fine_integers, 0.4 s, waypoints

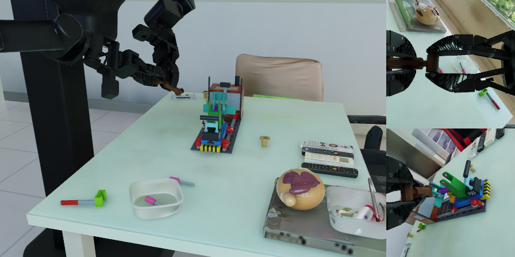R 214 -36 266, 51 70 -50, -83 26 -48, 29. L 241 -1 241, 35 -69 -63, -78 16 -61, 20. Camera 648 -1114 556, -26 89 -37, 96 28 0
21448,-3604,26597,-14584,15122,2109,2926,24072,-129,24122,14980,-23241,13023,1962

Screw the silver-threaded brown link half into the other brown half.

21372,-3590,26510,-14537,15139,2178,4486,23925,-364,24362,14857,-23186,13093,0
